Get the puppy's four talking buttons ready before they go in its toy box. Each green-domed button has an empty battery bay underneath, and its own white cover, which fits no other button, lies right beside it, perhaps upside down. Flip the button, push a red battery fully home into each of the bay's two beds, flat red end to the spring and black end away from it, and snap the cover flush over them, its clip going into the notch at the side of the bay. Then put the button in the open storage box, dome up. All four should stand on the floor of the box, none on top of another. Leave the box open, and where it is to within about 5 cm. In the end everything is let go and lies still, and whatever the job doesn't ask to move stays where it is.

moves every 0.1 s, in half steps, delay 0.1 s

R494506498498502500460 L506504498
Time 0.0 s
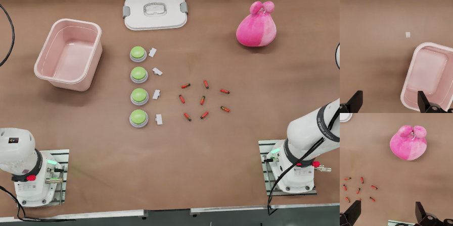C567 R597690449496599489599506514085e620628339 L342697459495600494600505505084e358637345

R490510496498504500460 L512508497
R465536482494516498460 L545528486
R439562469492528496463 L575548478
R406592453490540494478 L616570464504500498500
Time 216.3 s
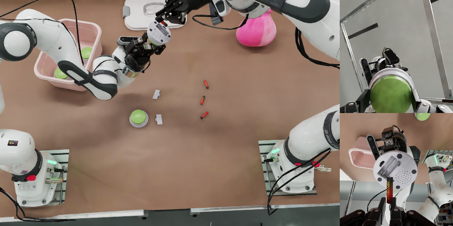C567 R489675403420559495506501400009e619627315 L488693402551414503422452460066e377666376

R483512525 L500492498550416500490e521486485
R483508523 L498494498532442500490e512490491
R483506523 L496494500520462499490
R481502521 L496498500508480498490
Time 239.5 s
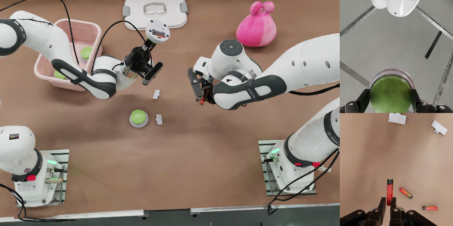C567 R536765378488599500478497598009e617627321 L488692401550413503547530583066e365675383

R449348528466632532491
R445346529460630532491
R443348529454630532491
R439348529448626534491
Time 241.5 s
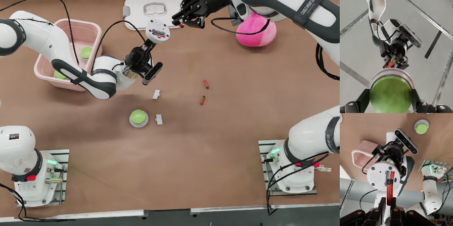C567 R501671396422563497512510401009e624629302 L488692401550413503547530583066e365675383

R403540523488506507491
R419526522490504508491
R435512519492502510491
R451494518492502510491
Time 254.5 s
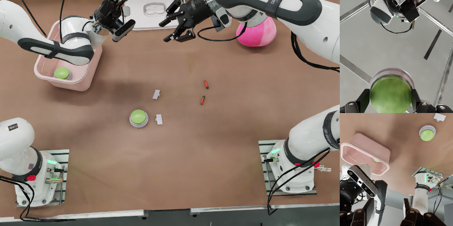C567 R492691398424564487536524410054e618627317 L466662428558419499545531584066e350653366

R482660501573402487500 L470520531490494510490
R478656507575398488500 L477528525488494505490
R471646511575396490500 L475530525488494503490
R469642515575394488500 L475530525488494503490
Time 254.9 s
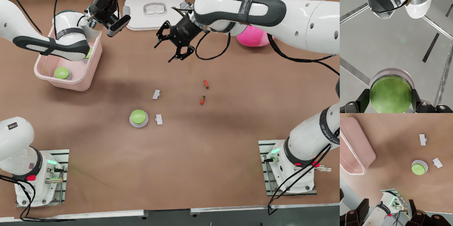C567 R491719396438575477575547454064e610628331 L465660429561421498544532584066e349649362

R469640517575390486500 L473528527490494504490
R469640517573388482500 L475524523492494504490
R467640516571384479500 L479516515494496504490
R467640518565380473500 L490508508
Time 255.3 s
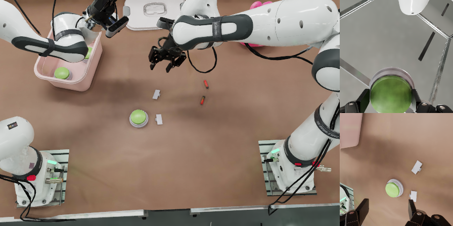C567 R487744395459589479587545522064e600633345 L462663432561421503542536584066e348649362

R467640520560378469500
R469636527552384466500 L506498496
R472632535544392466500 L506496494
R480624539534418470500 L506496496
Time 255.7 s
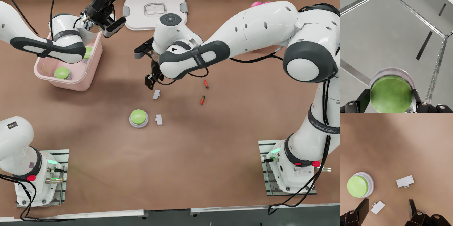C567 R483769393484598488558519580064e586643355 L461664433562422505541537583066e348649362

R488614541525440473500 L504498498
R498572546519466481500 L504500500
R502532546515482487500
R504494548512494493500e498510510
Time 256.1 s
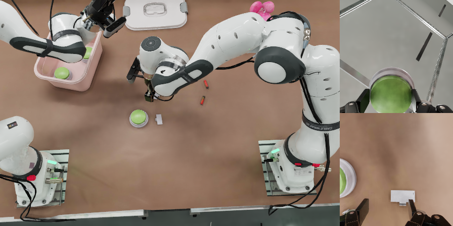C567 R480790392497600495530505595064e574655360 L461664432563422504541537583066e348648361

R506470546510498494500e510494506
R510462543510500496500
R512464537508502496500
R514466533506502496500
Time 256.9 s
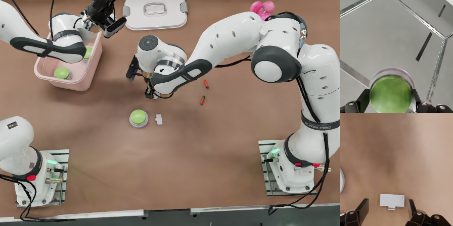C567 R480789398499600499528501596064e574657362 L462664432563422504541537583066e348648361

R502494496
R500502494
R500506496
R502508498
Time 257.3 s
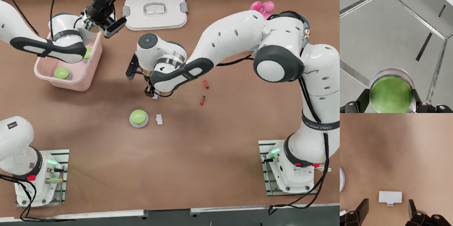C567 R481786398500600500529500596064e574655361 L462664432563422504541537583066e348648361

R502508498
R502508498
R502506498
R500506500
R498504502
R498504502
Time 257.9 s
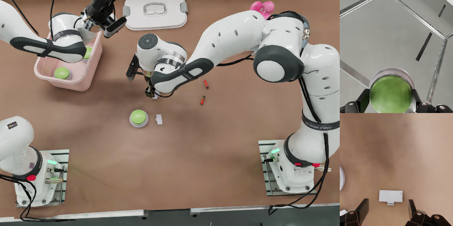C567 R481787397501600500529500596064e574656361 L462664432563422504541537583066e348648361

R498502502
R496502502
R496500504
R496500504
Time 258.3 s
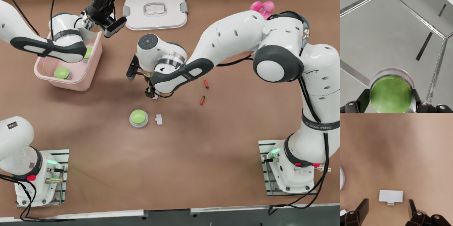C567 R481787397501600500529500596064e574656361 L462664433562422504541537583066e348648361

R496500504
R496500502
hold
hold
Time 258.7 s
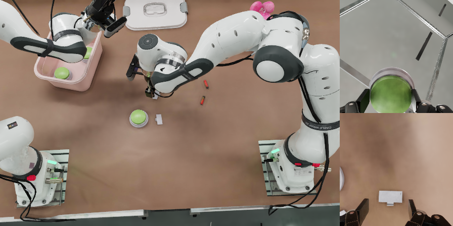C567 R481787398500600500529500596064e574656361 L462664433562422505541537583066e348649362

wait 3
R500510502
R498522502
R498542502
R496558502500502500500
R496554504
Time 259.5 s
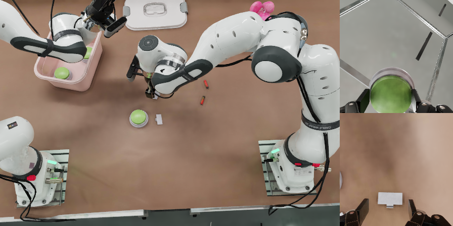C567 R481790398500600500529500596064e573657362 L462664433562422505541537583066e348649362

R494544504
R492528506
R492514506
R492504506
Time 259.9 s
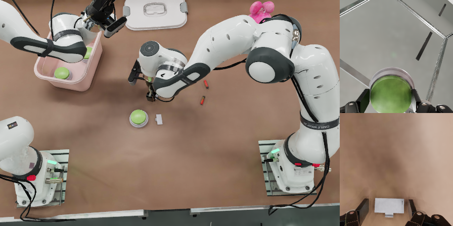C567 R482798397500600499529500596064e571661363 L462664433562422505541537583066e348649362

R494500506
R494498506
R494498506
R496500504
hold
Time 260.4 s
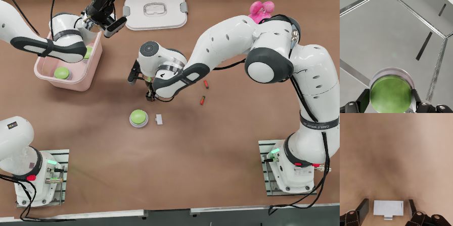C567 R481798398500600500529500596064e571661364 L462664433562422505541537583066e348649362

hold
hold
hold
hold
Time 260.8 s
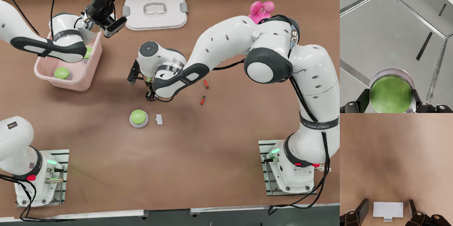C567 R480798398500600500530500596064e570662364 L462664433562422504541537583066e348649362

hold
hold
R502498500500500500460
R502498500500500500460
R502498500500500500460
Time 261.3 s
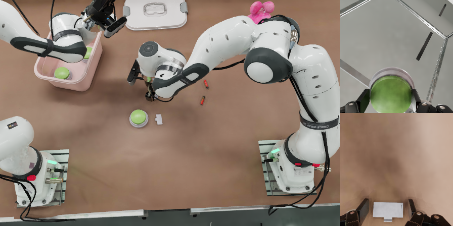C567 R480798398500600500530500596056e570662364 L462664433562422504541537583066e348649362

R502498500500500500460
R502500498500500500460
R502500498500500500460
R502490498
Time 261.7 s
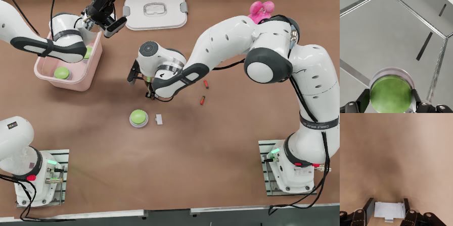C567 R480798398500600500530500596048e571661364 L462664433562422504541537583066e348649362

R502480498
R502444498
R504406498
R512372491500508500490
R523350479500514502490
R544330462500524508490
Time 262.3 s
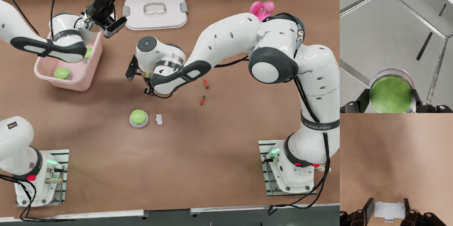C567 R480788400500600503531497595048e574656361 L462664433562422504541537583066e348649362

R569322447499532512490
R593306438501540514490 L498500502500500498490
R611294433503544516490 L496502506
R615286433503542516490 L493518524509490486490
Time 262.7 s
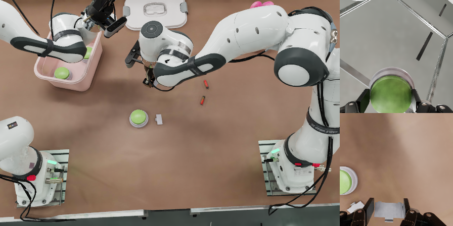C567 R483762397495600505546497589048e585642351 L462664433562422504541537583066e348649362

R615286435503538518490 L490534542515482475490
R603294447501528518490 L499564552528456455490
R590306456501520518490 L513590559535436438490
R569320475501506518490 L542610536538412428490
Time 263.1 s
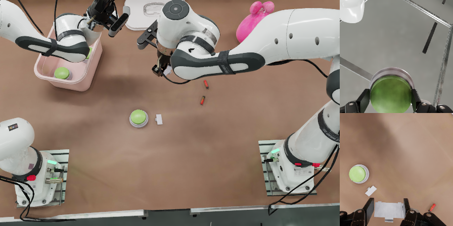C567 R495728390488599510561499579048e606629331 L460665434554416501533522592066e351657369

R551330490499492516490 L565622513536398424490
R532342508499472514490 L590608466529390433490
R516394509498474510490 L574578466516418453490
R497392518498466510490 L581556436514416463490
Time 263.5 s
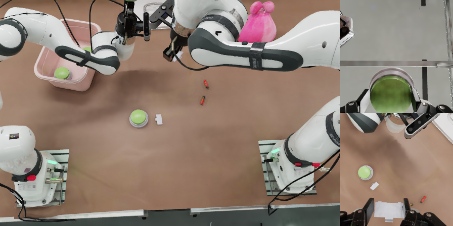C567 R503702390481597513559501581048e618627319 L469680432521402502487499599066e365684386

R490436510496474508490 L550526456511440477490
R481414517496462510490 L566512419511430483490
R477390525498450510490 L588510382509422486490
R468372533499442512490 L593506364506430492490
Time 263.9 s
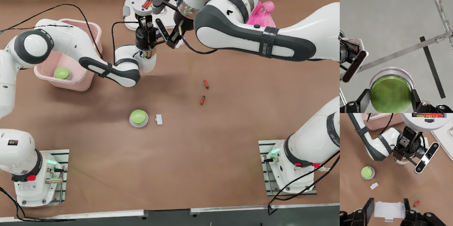C567 R504689393477597512547500588048e620626319 L479684422506400501452498587066e381696387

R462364536501440512490 L591504364504446496490
R446416531500446510490 L562504409502468500490
R433468523500454508490 L530506451500482504490
R429514511496466506490 L507506488500492504490e496500502
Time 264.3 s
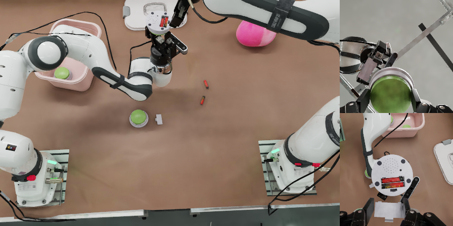C567 R502671399471595509524498597048e618627323 L492683402503400500430498572066e392696383

R436538503494476504490 L496508504500496504490e486500505
R450530498494484506490 L498508504
R462512496496490508490 L502508500
R474496495496492508490 L506508496
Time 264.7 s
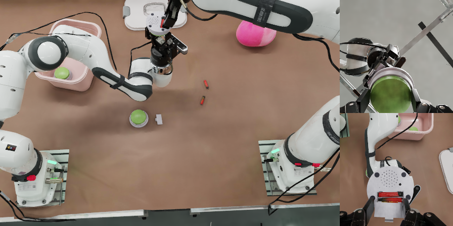C567 R497676401471596506515498599048e614627327 L491683402503400500428498570066e392696383

R478488493498492508490 L508506494
R480488493498492508490 L508506494
R480492493496492508490 L506506496
R484494495498494508490 L504506498
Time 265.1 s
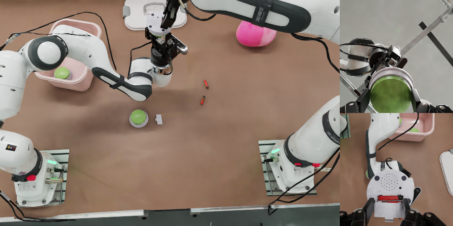C567 R495675400470595505513499599048e613627328 L492683402504400499428497570066e392696383

R488498499498496506490
R494500504
R498502504
R500504504 L498498504
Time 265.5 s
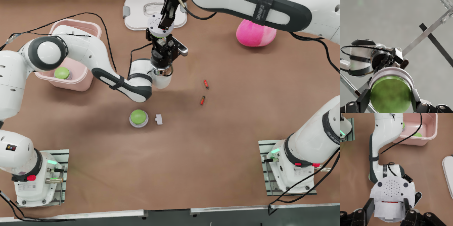C567 R494675400467595503511500599048e613627328 L492684401505400500428497570066e392696383

hold
hold
hold
hold
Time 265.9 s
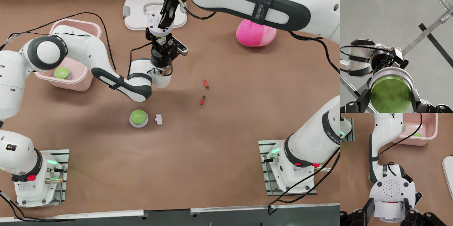C567 R493675400467594503511501599048e613627328 L492684402504400500428497570066e391696383

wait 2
R502500502500500502490
R502500504498500506490
R502502506498500508490
R506504506496500508490
R508508504498500508490
R508512500
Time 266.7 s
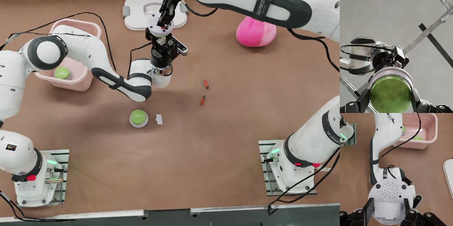C567 R492674401463593501511503599048e613627329 L492684402504400500428497570066e391696383

R508514496
R510516492
R510516492
R510516490
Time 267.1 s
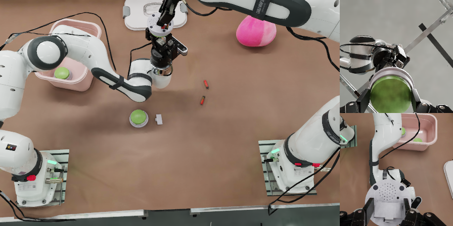C567 R492675402462592501511503599048e613627329 L492684402504400500428497570066e391696383

R510516490
R510516490
R510516490
R510514490
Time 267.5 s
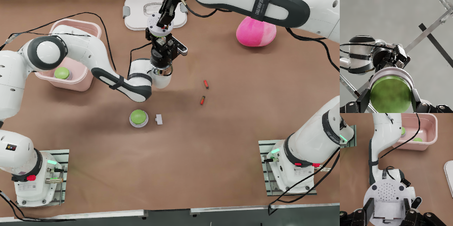C567 R492676403462592501511504599048e613627329 L492684402504400500428497570066e391696383

R511512488
R511508488
R511506488
R511506488
R511506488
R511506488
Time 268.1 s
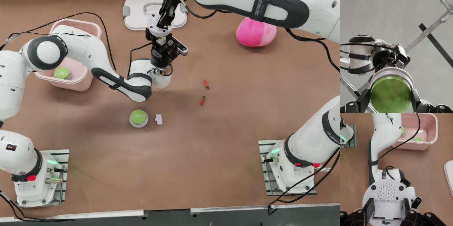C567 R492677403462592501511504599048e613627329 L492684402504400500428497570066e391696383

R511506488
R508504490
R506504492
R504502494 L494498502
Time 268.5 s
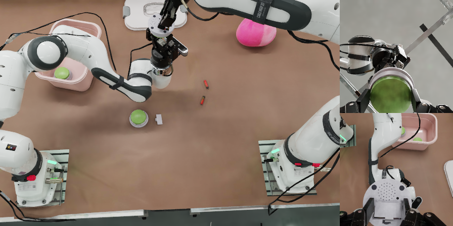C567 R493678402461592502511503599048e614627327 L493684401505400500429496570066e391696383

R502502496 L494498504
L492498506
L492498506
L492498504
L492498504
L492498504
R502500500 L494498504
R504500498 L494498504
R506500496 L494498504
R506502496 L494498504
R508502494 L494498504
R508502494 L494498504
R510502492 L494498504
R510502492 L494498504
R512502493 L494498504
R512502493 L494498504
R512502493 L494498504
R512502493 L494498504
R512502495 L494498504
R512502495 L494498504
R512502493 L494498504
R512502495 L494498504
R512502495 L494498504
R512502495 L494498504
R512502495 L494498504
R512502495 L494498504
R512502495 L494498504
R512502495 L494498504
R512502493 L494498504
R512502493 L494498504
R514502493 L494498504
R516504491 L494498504
R516504491 L494498504
R518504491 L494498504
R521504489 L494498504
R521506489 L494500504
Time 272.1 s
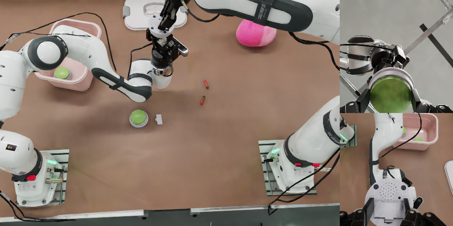C567 R493678401461592501511503599048e615627327 L493684401505400500429496570066e392696383

R521506489 L494498504
R521508489 L494498504
R521508489 L494498504
R520508491 L494500504
R516506493 L504502502
